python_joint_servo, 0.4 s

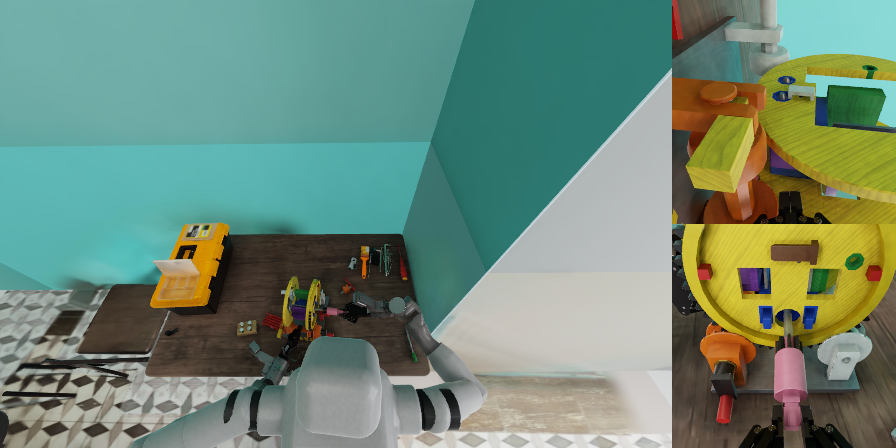R joints 14 43 -32 -109 19 23 52, 355 -15 110, 12 86 -49, 99 -14 0, 14. L joints 44 64 30 -131 -128 -29 -28, 294 160 106, 91 -39 -13, 15 2 99, 0. Camera -48 -1 1192, 64 1 -77, 0 -100 -1
right.servo_j([0.242, 0.746, -0.550, -1.909, 0.328, 0.407, 0.908])
right.gripper.move(0.014)
left.servo_j([0.760, 1.113, 0.525, -2.286, -2.225, -0.510, -0.495])
left.gripper.move(0.000)

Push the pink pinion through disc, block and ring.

right.servo_j([0.264, 0.711, -0.576, -1.903, 0.310, 0.432, 0.895])
right.gripper.move(0.000)
